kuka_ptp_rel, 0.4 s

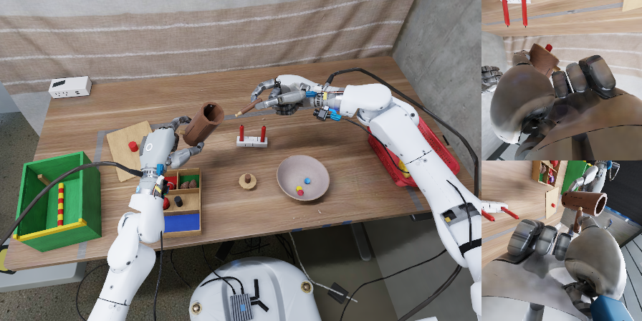R joints -31 -41 -20 -99 29 -23 37, 582 -44 300, -27 92 -27, -91 -16 37, 11, tips -44 -152 230, -44 -170 230, -20 -142 134, 1 -143 131, 21 -149 124. L joints 65 34 13 -115 33 5 10, 575 125 215, 55 -56 -62, 84 35 42, 57, tips -71 133 220, -73 204 221, -32 149 122, -11 150 120, 9 156 113. Camera 68 86 850, 53 -10 -84, -18 -98 0

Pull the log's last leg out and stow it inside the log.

R: PTP_REL {A1 2.25, A2 -0.16, A3 -3.37, A4 -5.53, A5 -7.06, A6 -0.01, A7 -4.88}
R: GRIP(0.0)
L: PTP_REL {A1 -1.32, A2 2.69, A3 -1.88, A4 3.42, A5 1.39, A6 1.87, A7 -1.77}
L: GRIP(14.0)
